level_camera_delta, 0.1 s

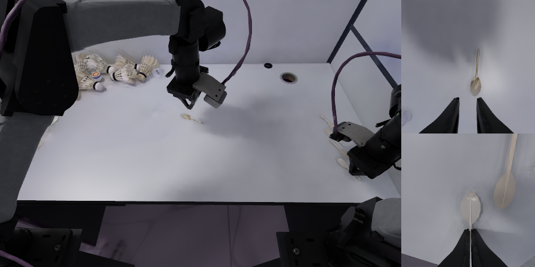R 365 480 223, 1 100 -2, 87 0 49, 1. L -31 434 404, 3 100 2, -42 3 -91, 17. Camera 495, -1 82 57, 100 1 0

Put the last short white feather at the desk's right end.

R499501502501500502499 L497511495497502503501
